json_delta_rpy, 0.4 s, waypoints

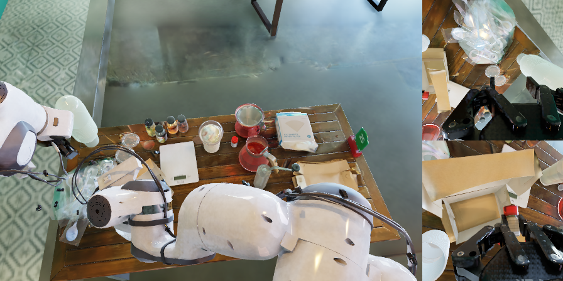R 380 178 163, 44 -20 -88, 34 -87 37, 24. L 483 419 322, 24 6 -97, 72 66 22, 58. Camera 44 9 1053, 50 -2 -87, -7 -100 -2

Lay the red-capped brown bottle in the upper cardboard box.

{"right": {"position": {"x": -2.2, "y": 10.9, "z": -6.6}, "rotation": {"roll": -1.2, "pitch": -0.1, "yaw": 5.0}, "grip": 0.00}, "left": {"position": {"x": -0.1, "y": 0.1, "z": -0.1}, "rotation": {"roll": 0.1, "pitch": 0.0, "yaw": 0.0}}}
